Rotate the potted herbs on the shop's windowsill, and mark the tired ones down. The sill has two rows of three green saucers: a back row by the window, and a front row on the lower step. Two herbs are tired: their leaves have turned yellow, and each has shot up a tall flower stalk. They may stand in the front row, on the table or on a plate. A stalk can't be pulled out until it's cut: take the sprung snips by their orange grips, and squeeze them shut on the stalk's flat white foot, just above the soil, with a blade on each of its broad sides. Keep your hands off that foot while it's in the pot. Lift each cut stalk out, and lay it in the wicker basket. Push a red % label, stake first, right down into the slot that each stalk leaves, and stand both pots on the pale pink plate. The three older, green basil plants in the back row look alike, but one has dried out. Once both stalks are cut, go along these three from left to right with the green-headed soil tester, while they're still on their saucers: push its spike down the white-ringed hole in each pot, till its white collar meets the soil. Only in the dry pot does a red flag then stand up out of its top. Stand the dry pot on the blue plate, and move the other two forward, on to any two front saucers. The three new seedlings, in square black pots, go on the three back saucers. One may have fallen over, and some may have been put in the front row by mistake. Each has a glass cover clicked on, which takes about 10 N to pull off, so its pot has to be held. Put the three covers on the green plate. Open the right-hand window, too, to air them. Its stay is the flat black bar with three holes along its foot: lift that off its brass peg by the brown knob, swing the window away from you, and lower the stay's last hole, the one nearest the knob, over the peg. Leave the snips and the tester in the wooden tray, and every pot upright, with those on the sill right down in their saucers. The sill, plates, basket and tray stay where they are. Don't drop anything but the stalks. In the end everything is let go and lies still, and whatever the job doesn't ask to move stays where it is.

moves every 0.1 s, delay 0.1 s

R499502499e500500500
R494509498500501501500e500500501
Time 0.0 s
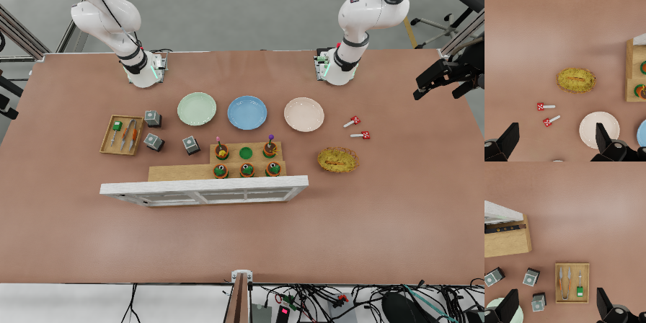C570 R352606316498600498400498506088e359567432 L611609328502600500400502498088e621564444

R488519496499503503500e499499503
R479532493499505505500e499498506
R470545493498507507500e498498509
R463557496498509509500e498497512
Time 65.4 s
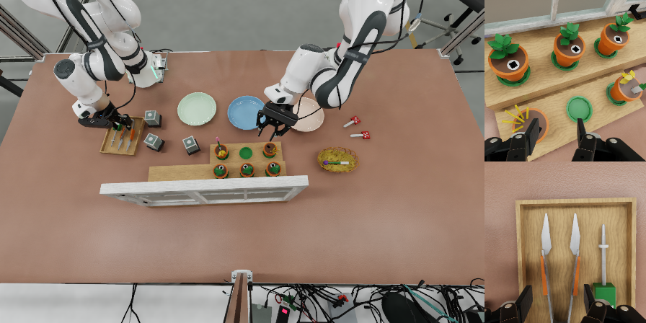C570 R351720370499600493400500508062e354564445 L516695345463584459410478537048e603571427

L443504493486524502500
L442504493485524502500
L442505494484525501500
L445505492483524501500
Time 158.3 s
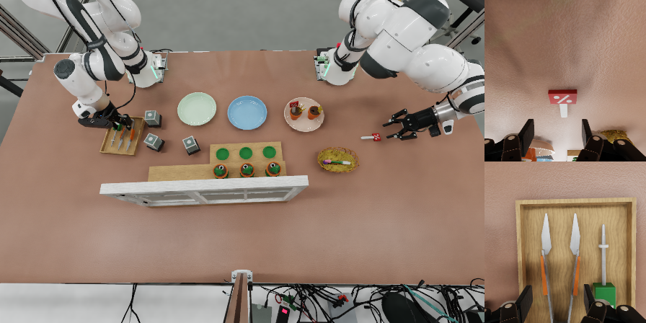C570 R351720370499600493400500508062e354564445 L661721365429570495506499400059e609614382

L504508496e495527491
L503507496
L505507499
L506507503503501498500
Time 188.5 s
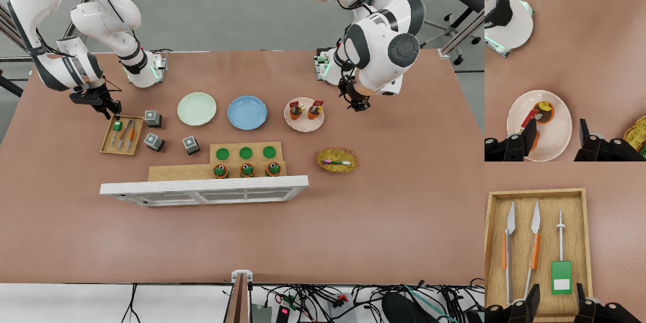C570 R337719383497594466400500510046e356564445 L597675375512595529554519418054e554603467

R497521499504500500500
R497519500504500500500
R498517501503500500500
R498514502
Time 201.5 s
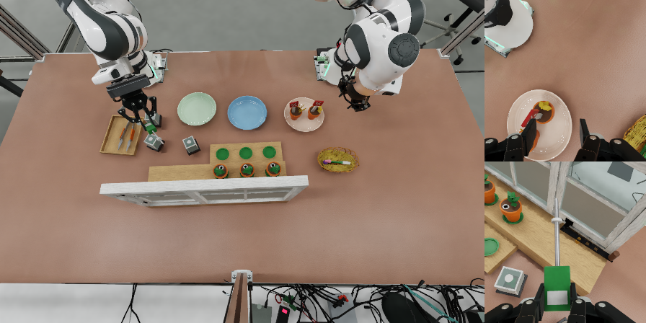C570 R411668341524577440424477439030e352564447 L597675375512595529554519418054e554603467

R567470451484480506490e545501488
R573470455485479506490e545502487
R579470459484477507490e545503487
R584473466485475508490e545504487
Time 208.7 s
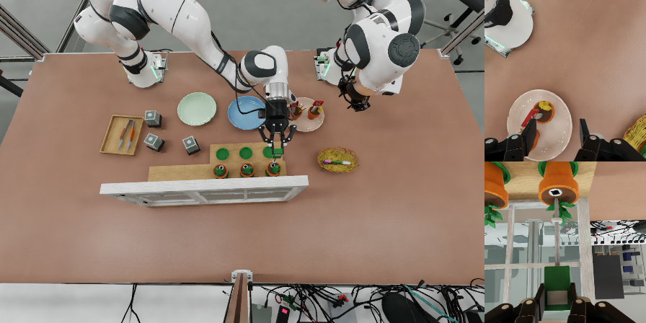C570 R527670317503532405600499503030e419605415 L597676375511595529554519418054e554603467

R500508498
R500507497
R500505497
R501503498
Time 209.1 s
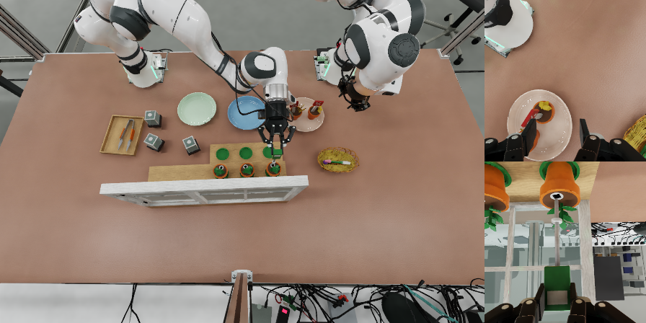C570 R526671316502532405600500503030e419606415 L597676375511595529554519418054e554603467

R502501499
R502499500
R502499500
R502499499
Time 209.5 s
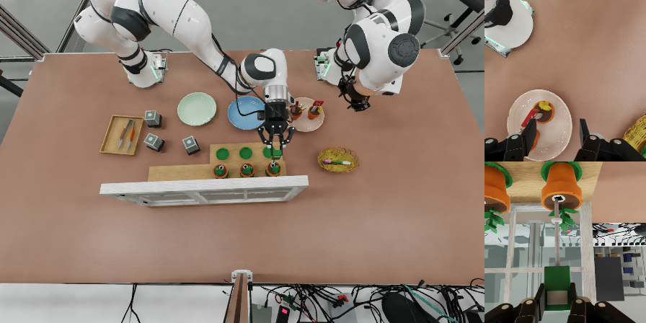C570 R526672316502532405600501503030e419606415 L597676375511595529554519418054e554603467

R502500499
R502502499
R502504499
R501506499
R501508499
R502510499
R502510499
R502511499
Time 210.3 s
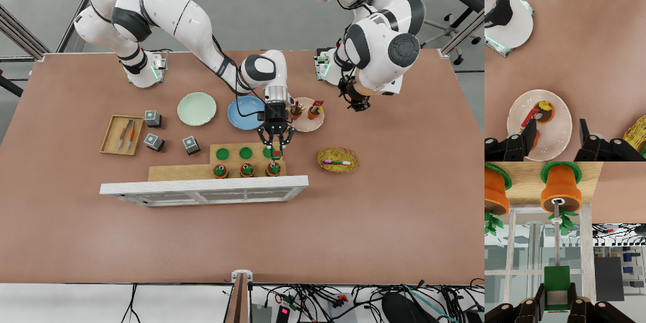C570 R526674316502532405600501503030e420607415 L597676375511595529554519418054e554603467

R502512499
R502511499
R502510499
R502510499
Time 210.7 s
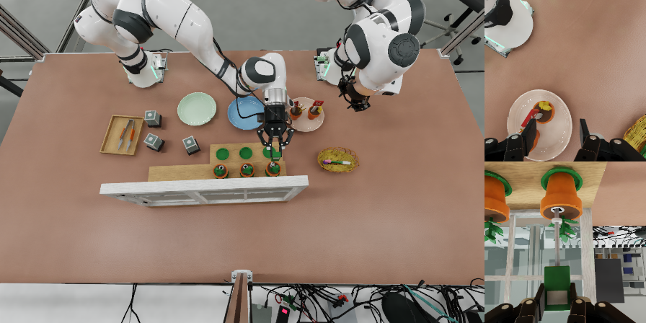C570 R526677316502532405600501503030e420608414 L597676375511595529554519418054e554603467

R502509499
R502510499
R502510499
R503510499
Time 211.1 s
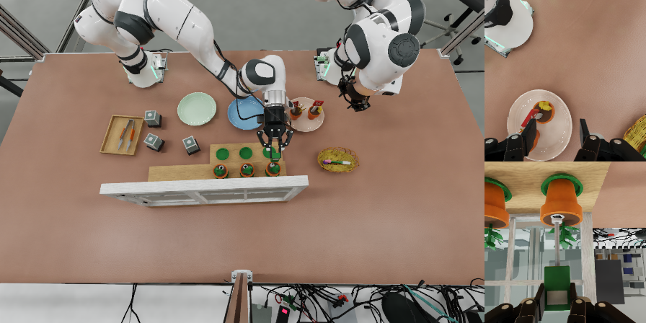C570 R526679316502532405600501503030e421609414 L597676375511595529554519418054e554603467

R503508499
R502508499
R502508499
R501508499
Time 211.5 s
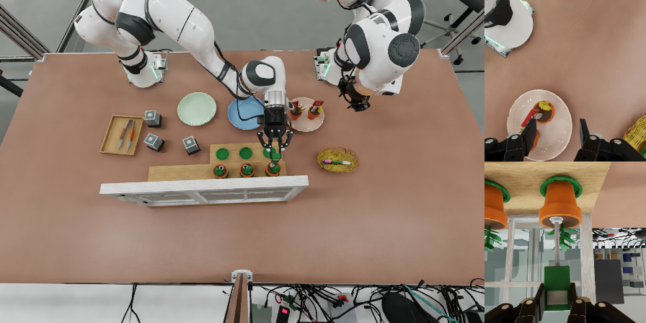C570 R526680316502531405600501503030e421610414 L597676375511595529554519418054e554603467

R501508500
R501508500
R501508500
R501508500
R501508500
R501508500
R501508501
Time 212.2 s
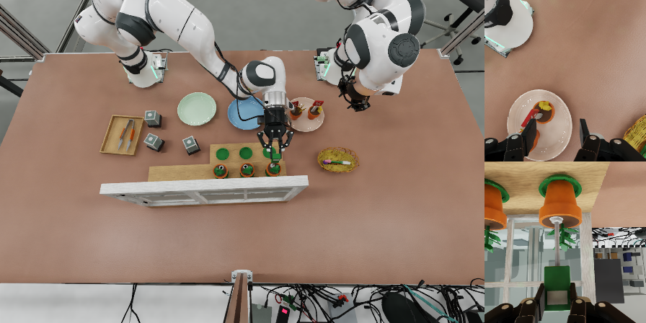C570 R527680316502531405600501503030e421610414 L597676375511595529554519418054e554603467

R501508501
R500504501
R500499501
R500495501
R500491501
R500487501
R500483501
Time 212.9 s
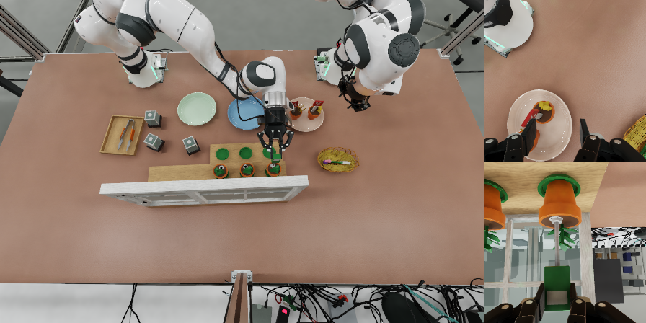C570 R527679316503531405600500503030e421610414 L597676375511595529554519418054e554603467

R499480501
R498478502
R497475503
R496473504
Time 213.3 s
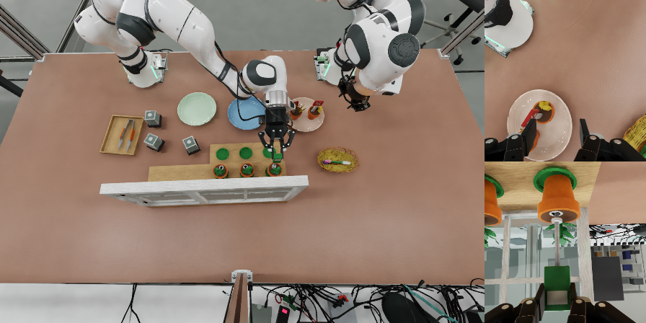C570 R528677315503530405600499503030e421610414 L597676375511595529554519418054e554603467

R492470511502500502490
R487469519502500503490
R477476531503500504490
R467484542503500504490
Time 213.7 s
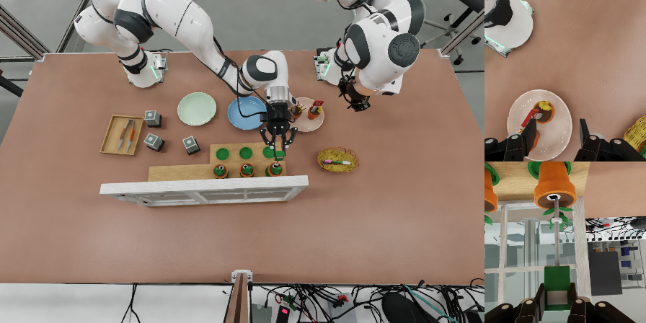C570 R529671316505529404600497504030e420607415 L597676375511595529554519418054e554603467

R461490544503501504490
R451493542503502503490
R444494538503503503490
R442494527502503502490
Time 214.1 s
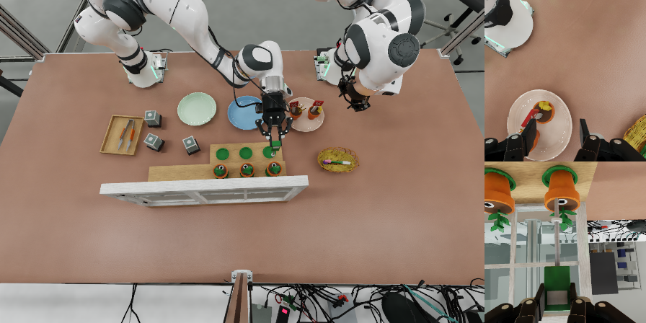C570 R525670325506530405600499506030e416599418 L597676375511595529554519418054e554603467

R442494517502503502490
R441494500502503502490
R443494488502503502490
R454494489502502502490
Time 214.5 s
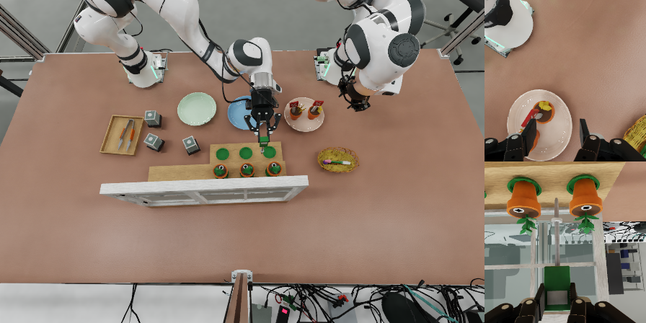C570 R514670328504530405600499504030e411592421 L597676375511595529554519418054e554603467

R462493486
R470492487
R475492487
R477491488
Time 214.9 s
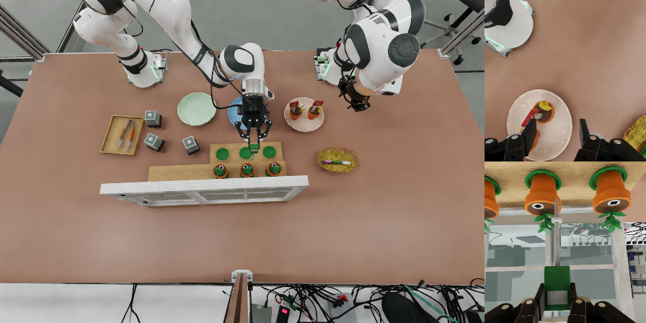C570 R506671321502532405600500502030e407589419 L597676375511595529554519418054e554603467

R479491491
R481490493
R483490496
R484490496
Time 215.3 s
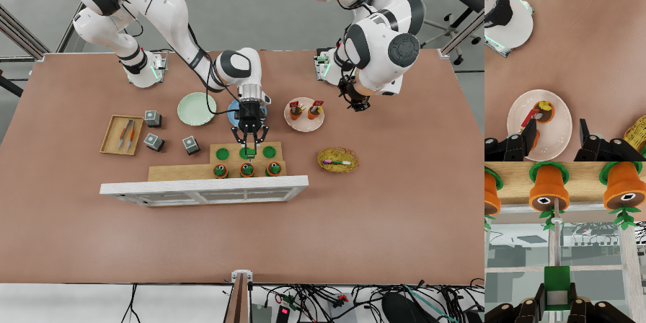C570 R503672317502532405600500502030e406589418 L597676375511595529554519418054e554603467

R484490496
R484490496
R485490497
R486489500
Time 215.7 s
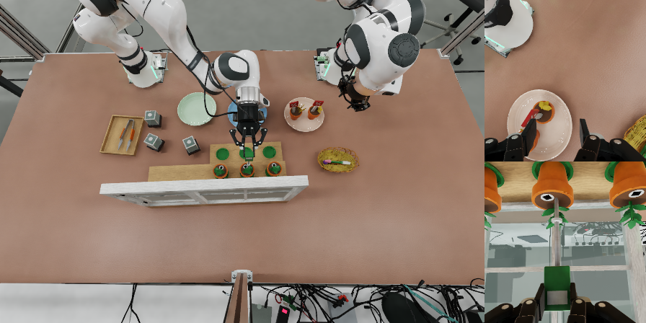C570 R502672314502532405600500502030e406589417 L597676375511595529554519418054e554603467

R488489502
R489489503
R489489504
R489489504
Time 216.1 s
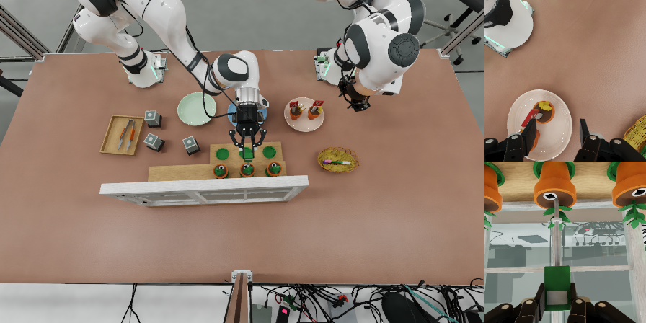C570 R501672314502532405600500502030e405589417 L597676375511595529554519418054e554603467

R489490504
R490493504
R493497504
R497500504
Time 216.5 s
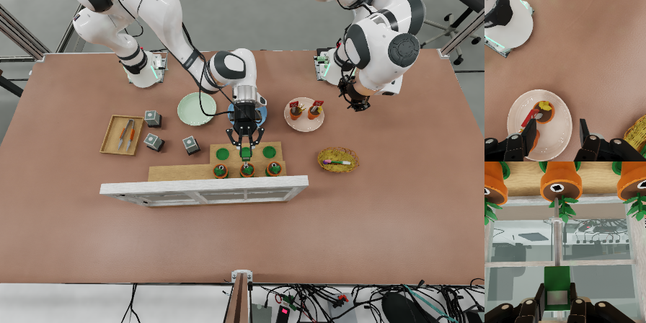C570 R499669314503531405600501503030e403587418 L597676375511595529554519418054e554603467

R501502502
R503503500
R503502498
R502502498
